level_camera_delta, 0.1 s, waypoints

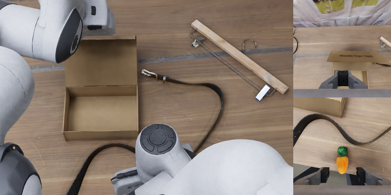R 22 1055 320, 0 100 0, 97 0 25, 53. L -174 896 644, -1 97 24, 100 0 4, 0. Camera 1149, 0 88 47, 100 0 0

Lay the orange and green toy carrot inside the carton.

R500557495500499500504 L486504571500500499502
